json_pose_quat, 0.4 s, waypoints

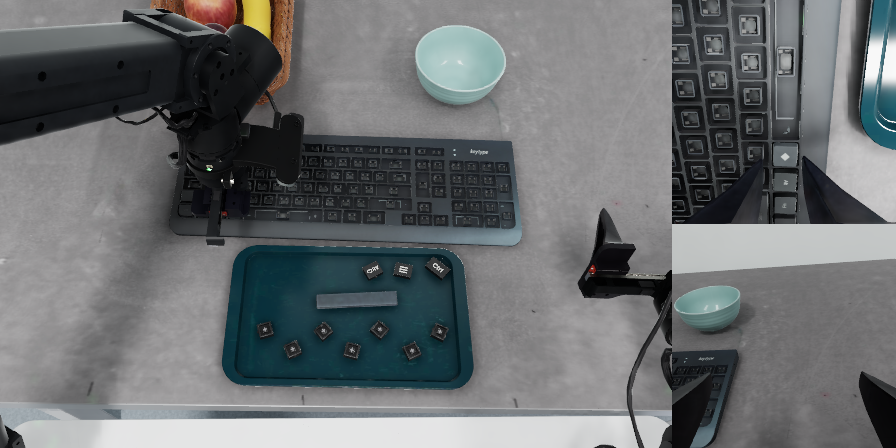R 239 -304 127, 97 0 -24, -2 -100 -7, 88. L 322 126 36, 6 0 -100, -100 4 -6, 20. Camera -33 5 623, 48 0 -87, -1 -100 0
{"right": {"position": [0.239, -0.304, 0.127], "rotation": [0.020, -0.787, 0.027, -0.615], "gripper": 0.088}, "left": {"position": [0.322, 0.126, 0.036], "rotation": [0.025, -0.693, 0.721, -0.021], "gripper": 0.020}}

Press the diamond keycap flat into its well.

{"left": {"position": [0.320, 0.128, 0.034], "rotation": [0.025, -0.695, 0.719, -0.015]}}
